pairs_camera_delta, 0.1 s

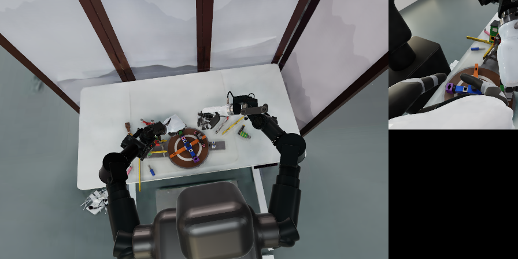R 29 -11 1091, -57 80 16, -66 -57 49, 18, tips -29 133 182, -35 168 191, -34 130 137, -57 133 135, -75 133 133. L -71 16 1258, 19 53 83, 84 -53 15, 16, tips 46 132 180, 53 164 188, 48 129 136, 70 130 131, 89 132 128. Camera 1244, -2 -36 -93

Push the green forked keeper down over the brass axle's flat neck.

R: rotation rx=+0.0 ry=+0.0 rz=+0.0 grip=+4 thumb thumb_x=+0 thumb_y=+1 thumb_z=+0 index index_x=+0 index_y=+0 index_z=+0 | L: position x=-1 y=+1 z=+1 rotation rx=-1.8 ry=+1.0 rz=+0.7 grip=-16 thumb thumb_x=+0 thumb_y=+0 thumb_z=+0 index index_x=+0 index_y=+0 index_z=+0 ring ring_x=+0 ring_y=+0 ring_z=+0
